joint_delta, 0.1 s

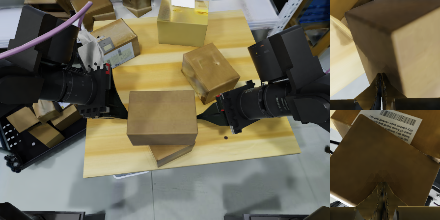R joints 29 76 56 -42 -16 98, 241 -84 147, 27 46 -84, -84 -32 -45, 0. L joints -27 78 60 -38 24 -29, 242 93 150, 27 -59 -76, -17 -81 57, 0. Camera 57 -1 548, 44 1 -90, 1 -100 0

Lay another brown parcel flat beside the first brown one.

R518519509519476521500 L482515504520518467500
